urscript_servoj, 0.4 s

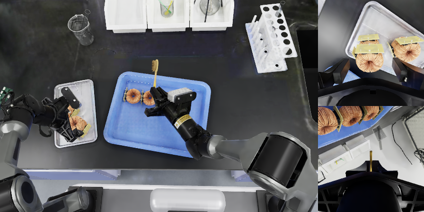R joints 57 112 -46 26 -54 20, 331 66 137, 80 57 -17, -43 75 50, 4. L joints 20 82 -44 -13 52 78, 243 346 91, 15 -14 -98, 76 64 3, 81. Camera 2 4 856, 36 7 -93, 2 -100 -7
servoj([1.0016, 1.9605, -0.8108, 0.4602, -0.9404, 0.3414]) # right
rq_move(244) # right
servoj([0.3544, 1.4374, -0.7731, -0.2307, 0.9152, 1.3601]) # left
rq_move(14) # left

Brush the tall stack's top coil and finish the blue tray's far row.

servoj([1.0350, 1.9759, -0.8745, 0.5124, -0.9123, 0.3019]) # right
rq_move(255) # right
servoj([0.3606, 1.4925, -0.7656, -0.2621, 0.8714, 1.3695]) # left
rq_move(11) # left
